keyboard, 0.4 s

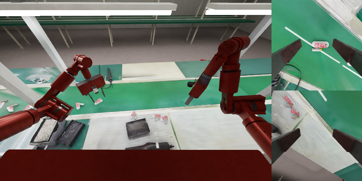R 329 438 339, -1 100 0, 66 0 75, 81. L -275 557 431, 10 99 -11, -76 1 -65, 79. Base. Head 0 48. Camera 612, 1 74 68, 100 -1 0

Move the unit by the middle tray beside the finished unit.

R> x1 L> a16 f1 w2
